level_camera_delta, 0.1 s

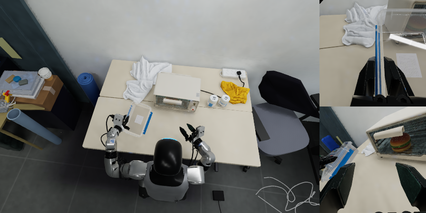R 160 966 388, -58 5 82, 74 46 49, 61. L -187 1003 468, 37 32 87, 93 -6 -37, 12. Camera 1131, 1 88 47, 100 -2 0

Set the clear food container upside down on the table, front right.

R472504460487475517515 L552467480525512490488
